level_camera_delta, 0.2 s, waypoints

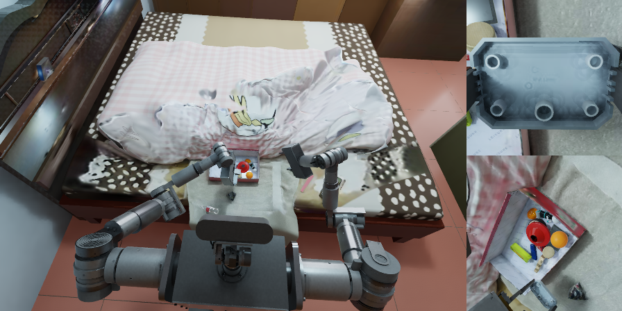R 270 991 639, -23 82 53, 45 57 -68, 80. L 21 1156 630, 22 98 3, -12 6 -99, 66. Camera 1263, 2 83 56, 100 -2 0

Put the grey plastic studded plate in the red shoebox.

R499502499500500499501 L470470535503499498494
